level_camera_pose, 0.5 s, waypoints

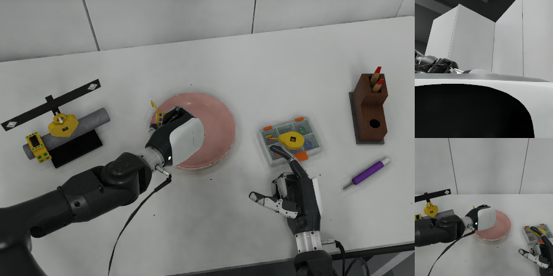R 117 954 410, -73 -63 25, 38 -8 92, 96, tips -64 94 175, -57 212 162, -41 122 106, -58 127 97, -85 124 93. L -91 1004 549, -39 50 77, 92 18 35, 41, tips -5 121 187, -6 183 181, 5 124 115, 23 129 113, 45 130 116. Camera 1093, 0 89 46, 100 0 0
R529738353427437525538492592096t500500500i500500500m500500500r500500500l500500500 L477751387461550577592518535041t500500500i500500500m500500500r500500500l500500500

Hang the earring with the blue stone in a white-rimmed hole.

L461737386445495583577533554021
